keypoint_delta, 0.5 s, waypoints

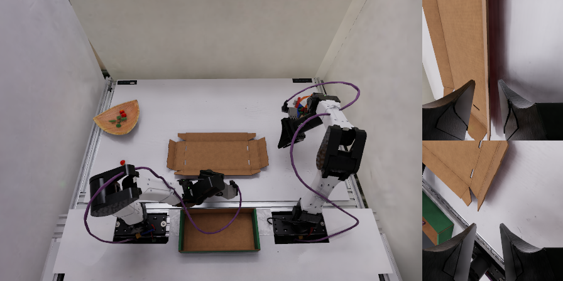R 284 847 481, -64 77 1, 72 59 36, 35. L -15 917 374, 41 64 65, 0 72 -70, 35. Camera 937, -1 86 51, 100 1 0

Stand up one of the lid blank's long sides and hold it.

R500501500497498498503503502 L503501504504492506503501496
